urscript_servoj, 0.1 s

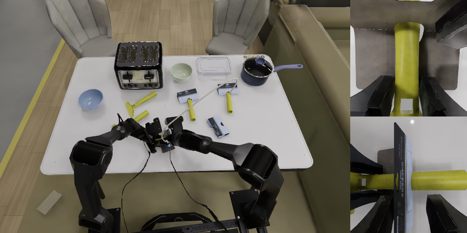R joints 45 107 -68 -27 30 60, 324 5 74, 46 20 -87, 20 -97 -12, 30. L joints -22 114 -63 -51 40 100, 340 72 20, 7 -53 -84, -98 -18 3, 23. Camera -86 27 906, 54 -4 -84, -6 -100 0
servoj([0.7926, 1.8689, -1.1859, -0.4640, 0.5316, 1.0456]) # right
rq_move(160) # right
servoj([-0.3800, 1.9819, -1.0962, -0.8850, 0.6921, 1.7411]) # left
rq_move(183) # left

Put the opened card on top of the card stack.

servoj([0.7932, 1.8577, -1.1737, -0.4547, 0.5392, 1.0462]) # right
rq_move(255) # right
servoj([-0.3800, 1.9808, -1.0965, -0.8844, 0.6921, 1.7411]) # left
rq_move(255) # left
